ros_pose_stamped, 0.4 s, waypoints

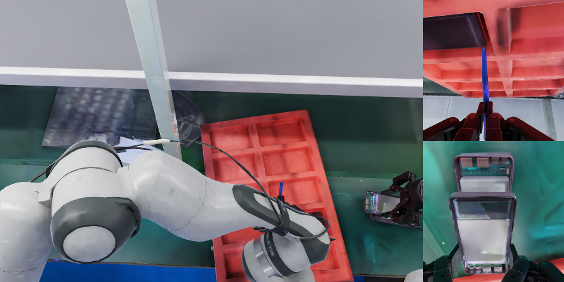R 363 -488 62, 7 40 -91, -98 18 0, 65. L 343 -184 109, 84 -1 -54, -1 100 -2, 8. Camera -27 -21 1130, 47 3 -88, 5 -100 -1
right_pose: {position: {x: 0.3628, y: -0.4883, z: 0.0615}, orientation: {x: -0.628, y: 0.750, z: 0.135, w: 0.158}}
right_gripper: {position: 0.0646}
left_pose: {position: {x: 0.3427, y: -0.1837, z: 0.1085}, orientation: {x: -0.008, y: 0.877, z: -0.008, w: 0.481}}
left_gripper: {position: 0.0077}

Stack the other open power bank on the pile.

right_pose: {position: {x: 0.3597, y: -0.4870, z: 0.0616}, orientation: {x: -0.630, y: 0.749, z: 0.132, w: 0.154}}
right_gripper: {position: 0.0445}
left_pose: {position: {x: 0.3426, y: -0.1847, z: 0.1067}, orientation: {x: -0.008, y: 0.878, z: -0.010, w: 0.478}}
left_gripper: {position: 0.0000}
